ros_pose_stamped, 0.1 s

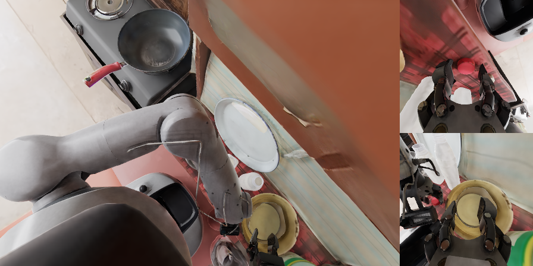R 302 -229 129, 74 58 -34, 61 -79 0, 51. L 265 -67 14, 0 0 -100, -79 61 0, 54. Camera 226 36 875, 15 20 -97, 80 -60 0
right_pose: {position: {x: 0.3024, y: -0.2294, z: 0.1288}, orientation: {x: -0.774, y: -0.265, z: -0.543, w: 0.188}}
right_gripper: {position: 0.0507}
left_pose: {position: {x: 0.2648, y: -0.0666, z: 0.0143}, orientation: {x: 0.440, y: -0.898, z: -0.002, w: 0.001}}
left_gripper: {position: 0.0536}

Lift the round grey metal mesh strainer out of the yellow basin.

right_pose: {position: {x: 0.3024, y: -0.2295, z: 0.1288}, orientation: {x: -0.774, y: -0.265, z: -0.543, w: 0.188}}
right_gripper: {position: 0.0499}
left_pose: {position: {x: 0.2636, y: -0.0662, z: 0.0205}, orientation: {x: 0.440, y: -0.898, z: -0.002, w: 0.002}}
left_gripper: {position: 0.0540}
